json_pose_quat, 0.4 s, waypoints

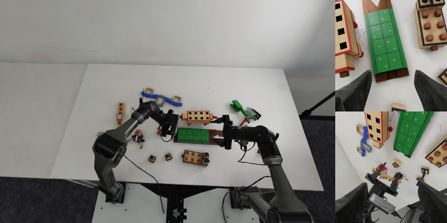R 246 -153 235, 36 60 -72, -84 -12 -53, 72. L 302 18 113, -7 -55 -83, -97 24 -7, 61. Camera -81 34 996, 48 3 -88, 4 -100 -1
{"right": {"position": [0.246, -0.153, 0.235], "rotation": [0.375, -0.748, 0.547, 0.032], "gripper": 0.072}, "left": {"position": [0.302, 0.018, 0.113], "rotation": [0.205, 0.582, -0.759, 0.206], "gripper": 0.061}}

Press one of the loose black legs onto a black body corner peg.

{"right": {"gripper": 0.071}, "left": {"position": [0.181, 0.136, 0.080], "rotation": [0.067, 0.500, -0.862, 0.058], "gripper": 0.060}}
